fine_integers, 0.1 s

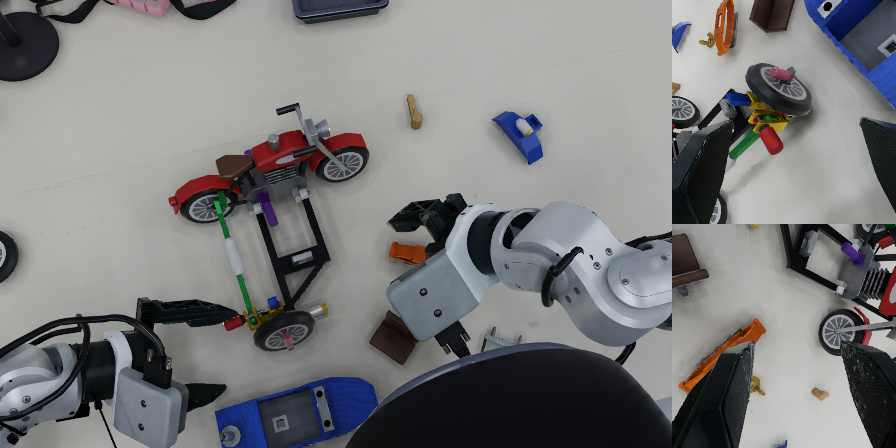R 236 -64 119, 39 40 -83, 77 36 54, 48. L 200 130 69, -2 -83 -55, -70 40 -59, 74. Camera 76 54 684, 33 -10 -94, -28 -96 0
23583,-6388,11920,14766,24720,8588,4801,19977,12973,6933,9275,-23006,12279,7371

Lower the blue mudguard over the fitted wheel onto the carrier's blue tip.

24897,-9007,12534,16760,23250,10148,4910,19976,12970,6936,9267,-23005,12283,7402
